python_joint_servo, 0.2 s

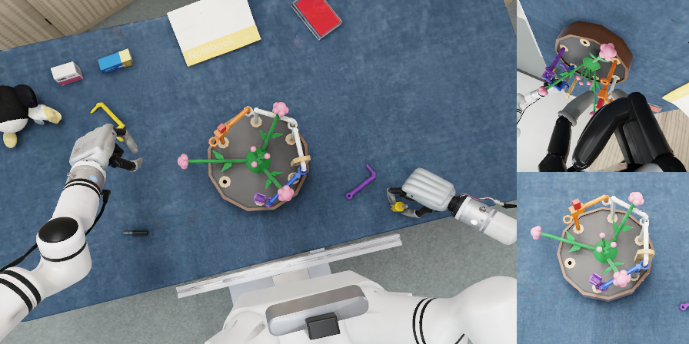R joints 13 -84 -27 -55 -108 83 21, 151 -310 25, -40 58 -71, 83 56 0, 23, tips -21 101 116, -37 122 138, -30 83 79, -44 83 63, -60 81 54. L joints -52 -42 -22 -114 -31 29 64, 396 259 212, -9 -72 -69, 91 21 -35, 22, tips 17 99 119, 42 119 139, 32 81 77, 43 81 61, 56 86 48. Camera 225 42 1008, 10 -2 -99, -24 -97 0
right.servo_j([0.226, -1.468, -0.464, -0.967, -1.885, 1.454, 0.370])
right.gripper.move(0.023)
right.move_thumb(-0.021, 0.101, 0.116)
right.move_index(-0.037, 0.122, 0.138)
right.move_middle(-0.030, 0.083, 0.079)
right.move_ring(-0.044, 0.083, 0.063)
right.move_little(-0.060, 0.081, 0.054)
left.servo_j([-0.914, -0.741, -0.382, -1.986, -0.544, 0.512, 1.119])
left.gripper.move(0.022)
left.move_thumb(0.017, 0.099, 0.119)
left.move_index(0.042, 0.119, 0.139)
left.move_middle(0.032, 0.081, 0.077)
left.move_ring(0.043, 0.081, 0.061)
left.move_little(0.056, 0.086, 0.048)

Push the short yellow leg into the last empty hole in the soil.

right.servo_j([0.227, -1.464, -0.464, -0.978, -1.885, 1.453, 0.364])
right.gripper.move(0.000)
left.gripper.move(0.027)
left.move_thumb(0.016, 0.099, 0.118)
